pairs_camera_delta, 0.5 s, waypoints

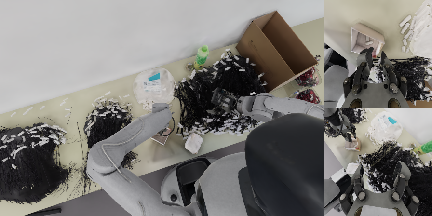R 235 -27 963, -71 -10 70, 37 -90 25, 89. L -5 99 1082, 0 27 96, 0 -96 27, 18. Camera 1156, 0 -26 -96

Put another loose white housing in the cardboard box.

R: position x=+0 y=+0 z=+0 rotation rx=+0.1 ry=+0.0 rz=+0.0 grip=+2 | L: position x=+41 y=-101 z=+69 rotation rx=+0.5 ry=-6.2 rz=-20.9 grip=+1
